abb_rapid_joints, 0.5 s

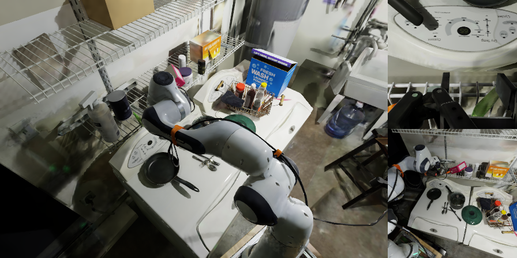R joints -1 13 10 -85 -1 119 -5, 714 101 329, 35 9 -93, -24 97 0, 51. Camera 92 306 1056, 51 -36 -78, -58 -81 0
MoveAbsJ [-1.1,12.7,9.8,-85.3,-0.5,119.3,-4.7], vmax, fine, tool0;
g_MoveTo 50.9;

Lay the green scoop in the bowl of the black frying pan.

MoveAbsJ [7.1,24.0,8.6,-61.3,-10.8,109.8,16.7], vmax, fine, tool0;
g_MoveTo 40.4;
